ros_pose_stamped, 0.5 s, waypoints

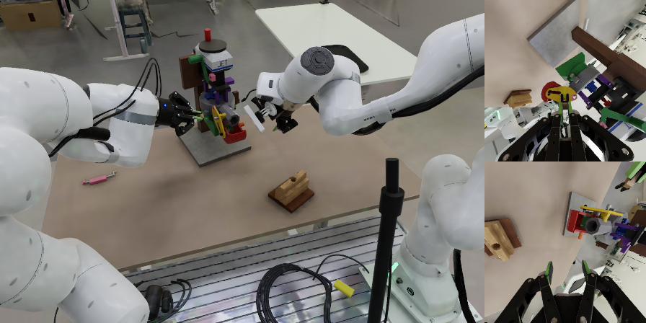R 423 -93 229, 59 7 -81, 73 39 56, 67. L 481 117 240, 37 -78 -51, 80 -1 60, 14. Camera -397 231 834, 72 -21 -66, -28 -96 0
right_pose: {position: {x: 0.4228, y: -0.0932, z: 0.2287}, orientation: {x: 0.513, y: 0.800, z: 0.198, w: 0.240}}
right_gripper: {position: 0.0671}
left_pose: {position: {x: 0.4808, y: 0.1171, z: 0.2402}, orientation: {x: 0.704, y: 0.509, z: -0.088, w: 0.487}}
left_gripper: {position: 0.0140}

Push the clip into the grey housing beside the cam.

right_pose: {position: {x: 0.4230, y: -0.0933, z: 0.2288}, orientation: {x: 0.514, y: 0.799, z: 0.198, w: 0.240}}
left_pose: {position: {x: 0.4666, y: 0.0892, z: 0.2534}, orientation: {x: 0.651, y: 0.555, z: -0.114, w: 0.505}}
left_gripper: {position: 0.0000}
